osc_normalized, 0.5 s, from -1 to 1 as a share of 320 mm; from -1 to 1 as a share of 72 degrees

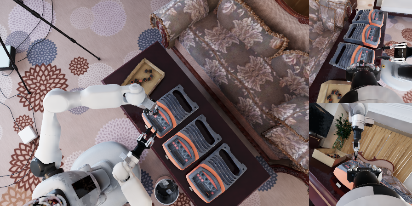R 556 63 169, 93 35 -8, 35 -81 47, 39. L 621 134 158, 21 -36 -91, -93 -35 -7, 21. Camera 500 -24 1447, 11 16 -98, 84 -55 0

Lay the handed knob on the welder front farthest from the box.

[-0.002, 0.021, 0.000, 0.003, 0.001, -0.001, 0.22, -0.057, -0.109, 0.031, -0.041, 0.001, 0.035, 0.82]
